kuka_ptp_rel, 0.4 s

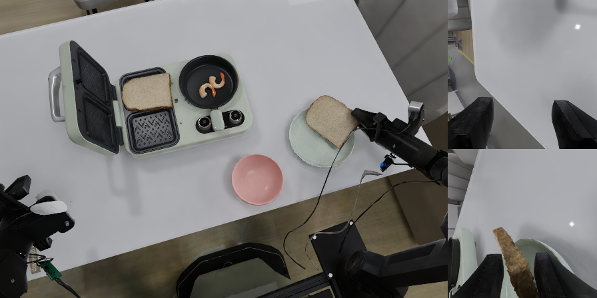R joints -49 106 -42 94 59 -75, 354 -429 77, 84 30 -44, -28 -45 -85, 24. L joints 11 65 -41 -7 20 98, 326 338 196, 77 11 -63, -63 -6 -77, 48. Camera 146 -15 763, 30 -7 -95, -25 -97 -1

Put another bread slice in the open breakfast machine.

R: PTP_REL {A1 0.13, A2 -1.39, A3 -0.31, A4 -0.80, A5 -0.42, A6 2.07}
R: GRIP(11.4)
L: GRIP(49.2)
